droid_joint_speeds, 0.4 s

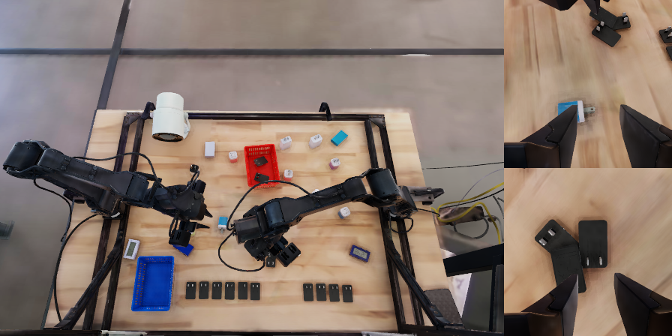R joints 14 126 103 -64 -6 -27, -117 -42 72, -11 4 -99, 76 65 -5, 25. L joints -11 70 40 -20 0 1, -67 141 134, -14 -64 -75, -98 22 0, 29. Camera -302 15 1041, 41 -1 -91, 0 -100 1

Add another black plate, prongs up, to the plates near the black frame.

[0.00, 0.11, -0.19, 0.28, 0.00, 0.01, 0.67, 0.00, 0.00, 0.00, 0.00, 0.00, 0.00, 0.63]
